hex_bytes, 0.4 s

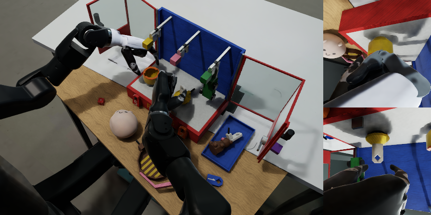R 56 681 513, 72 49 49, -56 -1 83, 47, tips -23 100 166, -25 166 181, -27 98 112, -47 103 114, -63 103 107. L -49 702 609, 43 64 -63, 82 0 57, 65, tips 48 97 159, 49 182 162, 42 111 102, 62 113 95, 78 117 89. Camera 821, 0 84 54, 100 0 0

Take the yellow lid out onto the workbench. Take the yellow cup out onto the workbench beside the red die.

8728038C28027FA80745380080080080080080080080080080080080080080080083B81E87D8F37FB8C8082800800800800800800800800800800800800800800800
